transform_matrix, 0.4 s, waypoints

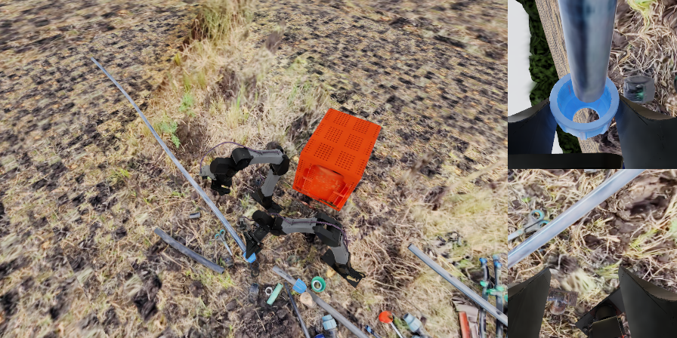R 230 -390 304, 44 -38 -81, -64 -77 2, 68. L 330 -87 136, 94 -5 -34, -34 5 -94, 52. Camera 557 176 1324, -42 -42 -81, -71 70 0
right matrix: 0.634 -0.637 0.439 0.230 -0.512 -0.771 -0.379 -0.390 0.580 0.015 -0.814 0.304; gripper: 0.068
left matrix: -0.060 -0.335 0.940 0.330 -0.998 0.049 -0.046 -0.087 -0.031 -0.941 -0.338 0.136; gripper: 0.052

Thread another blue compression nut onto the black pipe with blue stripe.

right matrix: 0.635 -0.637 0.438 0.230 -0.512 -0.771 -0.379 -0.390 0.579 0.016 -0.815 0.304
left matrix: -0.062 -0.341 0.938 0.329 -0.998 0.045 -0.050 -0.102 -0.025 -0.939 -0.343 0.132; gripper: 0.011
